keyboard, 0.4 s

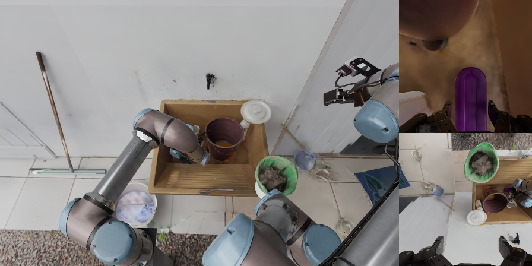R 427 563 474, 0 88 47, -100 -3 4, 88. L -75 1421 759, 2 100 5, -20 5 -98, 61. Camera 1856, -1 84 54, 100 1 0

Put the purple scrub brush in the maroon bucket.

L> f4 x40
